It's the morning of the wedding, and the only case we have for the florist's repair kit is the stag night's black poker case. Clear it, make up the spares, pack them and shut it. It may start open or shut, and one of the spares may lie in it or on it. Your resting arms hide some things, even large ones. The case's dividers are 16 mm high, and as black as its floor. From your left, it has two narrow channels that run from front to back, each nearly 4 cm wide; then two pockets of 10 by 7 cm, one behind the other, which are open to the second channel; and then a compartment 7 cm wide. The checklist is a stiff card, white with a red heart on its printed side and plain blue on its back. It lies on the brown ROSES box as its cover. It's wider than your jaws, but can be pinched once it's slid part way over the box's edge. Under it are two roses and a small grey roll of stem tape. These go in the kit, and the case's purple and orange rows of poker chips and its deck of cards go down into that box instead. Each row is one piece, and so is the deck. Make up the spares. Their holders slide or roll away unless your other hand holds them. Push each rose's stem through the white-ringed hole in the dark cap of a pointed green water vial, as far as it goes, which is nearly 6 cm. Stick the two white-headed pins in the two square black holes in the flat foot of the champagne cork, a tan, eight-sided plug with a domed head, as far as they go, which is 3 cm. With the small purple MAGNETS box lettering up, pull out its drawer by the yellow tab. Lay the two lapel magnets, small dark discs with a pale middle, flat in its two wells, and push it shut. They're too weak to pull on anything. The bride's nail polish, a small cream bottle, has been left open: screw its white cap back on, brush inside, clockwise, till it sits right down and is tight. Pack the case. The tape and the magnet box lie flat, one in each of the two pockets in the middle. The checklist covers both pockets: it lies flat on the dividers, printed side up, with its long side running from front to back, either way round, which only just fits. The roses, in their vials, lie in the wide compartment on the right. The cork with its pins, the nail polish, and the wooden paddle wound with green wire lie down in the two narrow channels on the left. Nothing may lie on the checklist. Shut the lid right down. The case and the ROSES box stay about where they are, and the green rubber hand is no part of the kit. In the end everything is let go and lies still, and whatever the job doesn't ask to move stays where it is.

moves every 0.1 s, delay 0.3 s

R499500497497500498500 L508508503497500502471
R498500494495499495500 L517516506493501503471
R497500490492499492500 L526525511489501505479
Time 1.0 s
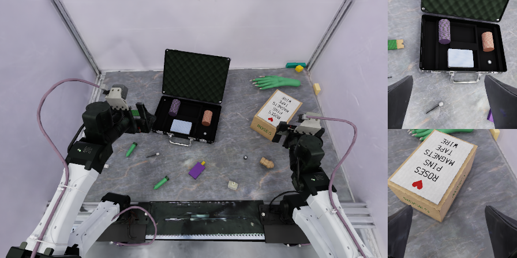C560 R580673352523521595597497477092 L444655355532539586594476475091

R496495487491499489500 L530528514487501506500
R497490486490499488500 L530526516487499506500
R500488489493501490500 L520509514493497504500
R503491488492502489500 L521500515496497503500
R502493486491501488500 L523500517496497503500
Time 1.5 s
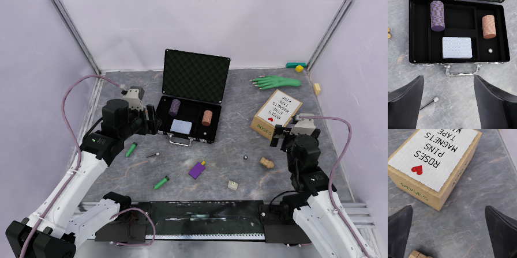C560 R578677349521531593598488482092 L454669357533557576594480474063

R501492484490501487500 L530508519493498504500
R502490487492501489500 L524509515493498503500
R503492489491502488500 L524510514492497503500
R504494490490502488500 L525509515492497503500
R502493491489501486500 L532511518491498504500
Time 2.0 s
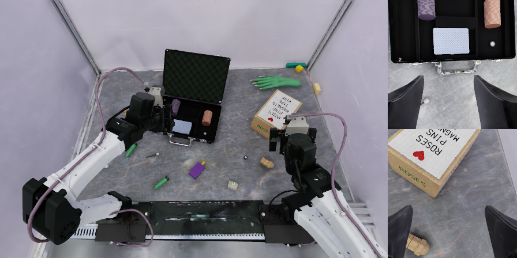C560 R576676344523538590596475487092 L464677361530568567595484474063

R503492492492501489500 L526510515493499503500
R503491496492502489500 L525512513492498504500
R502491500492502488500 L526512513491498504500
R500490504491501487500 L533514516490499505500
R500491504493501489500 L527512512492499504500
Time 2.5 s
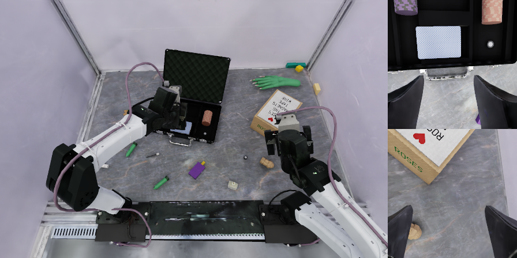C560 R575677341527548584592462492092 L472686365525578557596487476063

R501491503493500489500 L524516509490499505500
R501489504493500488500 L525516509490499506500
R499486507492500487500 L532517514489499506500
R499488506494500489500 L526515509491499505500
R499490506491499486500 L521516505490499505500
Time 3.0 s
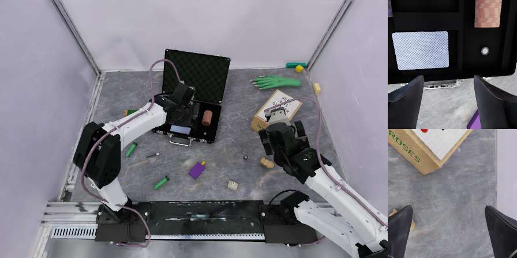C560 R573678343532555577587450500092 L483694370520586546597490476063

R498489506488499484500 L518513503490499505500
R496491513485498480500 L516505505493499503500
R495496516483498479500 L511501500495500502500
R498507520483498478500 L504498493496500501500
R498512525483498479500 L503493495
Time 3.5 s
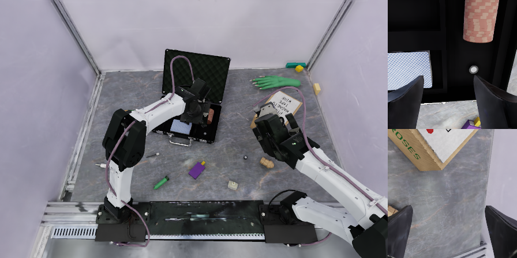C560 R570678347538562568578439512092 L493702376515592536597493476063

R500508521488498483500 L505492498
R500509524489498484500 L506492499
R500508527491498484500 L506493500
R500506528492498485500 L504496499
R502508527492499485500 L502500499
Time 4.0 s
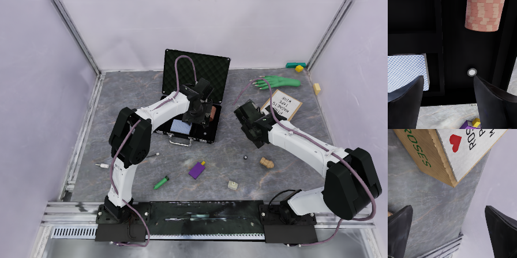C560 R567687355549568555563429531092 L493702374514593533597494477063

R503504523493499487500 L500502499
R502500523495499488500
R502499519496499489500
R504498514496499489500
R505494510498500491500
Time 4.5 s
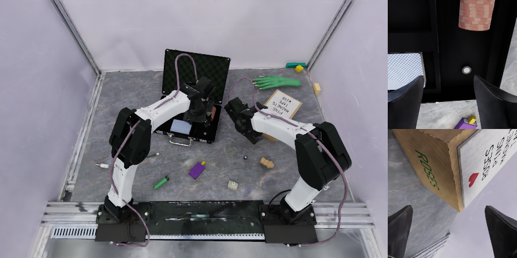C560 R565694364556568547553427543092 L494701374515593533597493477063

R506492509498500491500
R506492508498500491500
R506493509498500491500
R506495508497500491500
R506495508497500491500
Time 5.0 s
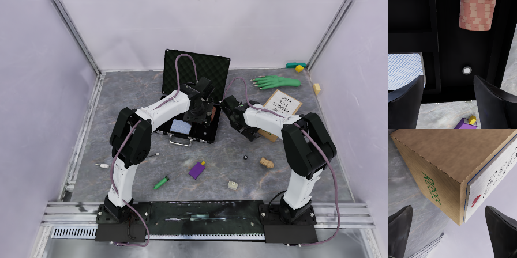C560 R564697368559567545548426547092 L494702374514593533597493477063

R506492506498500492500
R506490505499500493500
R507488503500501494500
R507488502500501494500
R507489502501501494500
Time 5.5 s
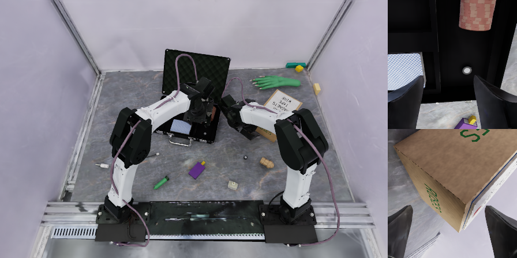C560 R563699370561566543545426550092 L494702374514593533597493477063

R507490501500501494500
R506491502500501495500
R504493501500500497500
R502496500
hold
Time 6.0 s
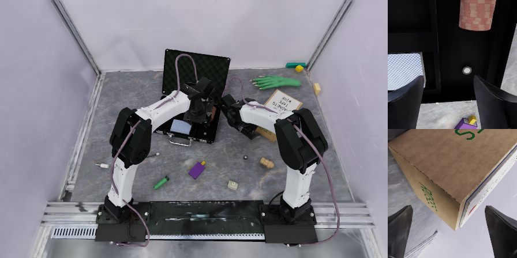C560 R564697370564564543543425550092 L494702374514593533597493477063

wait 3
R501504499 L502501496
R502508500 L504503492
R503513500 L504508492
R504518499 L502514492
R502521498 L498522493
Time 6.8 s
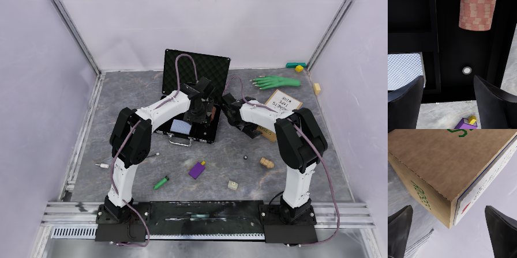C560 R565696371565563543541424550092 L494702374515593533597493477063

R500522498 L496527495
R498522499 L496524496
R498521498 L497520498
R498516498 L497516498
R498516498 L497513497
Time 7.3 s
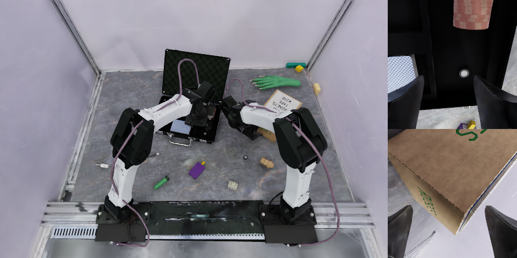C560 R566701370565563543541424550092 L495706372516593533597493476063

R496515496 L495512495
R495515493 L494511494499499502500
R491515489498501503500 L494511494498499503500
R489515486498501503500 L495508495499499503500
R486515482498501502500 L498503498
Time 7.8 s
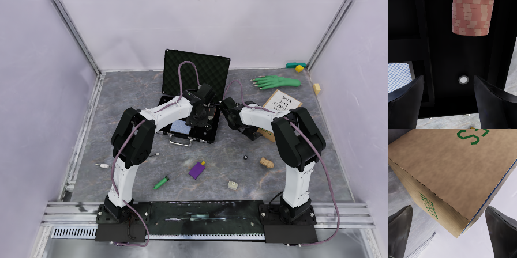C560 R567701371566561544540422549092 L496708373517592534597492475063

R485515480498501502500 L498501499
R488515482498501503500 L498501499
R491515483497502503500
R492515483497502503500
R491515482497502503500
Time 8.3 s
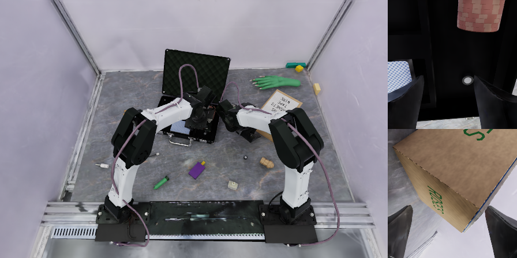C560 R563701368566560545539421548092 L495710372514593533597494476063

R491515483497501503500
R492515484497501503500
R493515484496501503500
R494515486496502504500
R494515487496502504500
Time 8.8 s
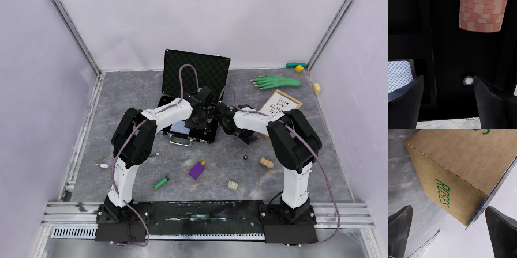C560 R561701366566559546539421547092 L494711372514593534597494477063

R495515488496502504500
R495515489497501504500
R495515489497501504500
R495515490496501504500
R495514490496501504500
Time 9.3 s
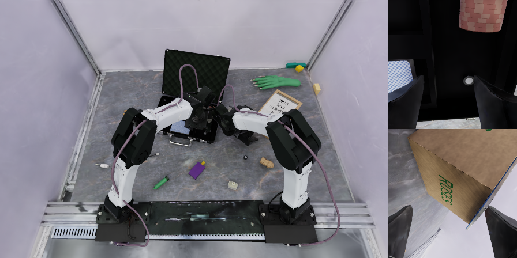C560 R561701366566559545539421547092 L494711372514593534597494477063

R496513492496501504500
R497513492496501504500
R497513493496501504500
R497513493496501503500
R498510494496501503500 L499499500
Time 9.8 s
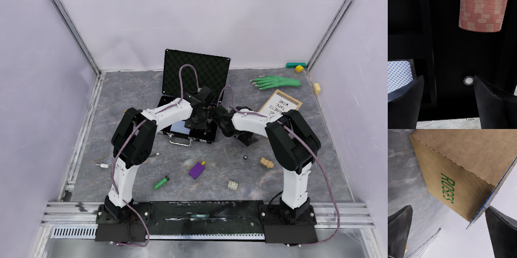C560 R561701365567559546539420546092 L494711372514593534597494477063

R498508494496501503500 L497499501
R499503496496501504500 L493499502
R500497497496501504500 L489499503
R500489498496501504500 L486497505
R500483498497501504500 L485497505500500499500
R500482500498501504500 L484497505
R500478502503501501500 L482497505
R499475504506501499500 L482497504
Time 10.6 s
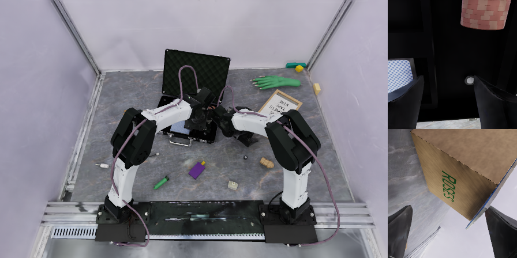C560 R561701364567560543539422549092 L493711372514593534597494477063

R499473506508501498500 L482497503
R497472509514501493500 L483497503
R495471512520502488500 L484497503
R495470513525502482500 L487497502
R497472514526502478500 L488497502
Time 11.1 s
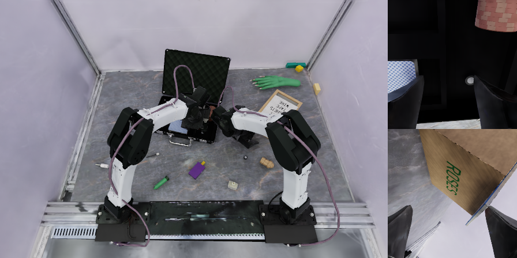C560 R560700361567562541540423550092 L490711373515593534597493478062

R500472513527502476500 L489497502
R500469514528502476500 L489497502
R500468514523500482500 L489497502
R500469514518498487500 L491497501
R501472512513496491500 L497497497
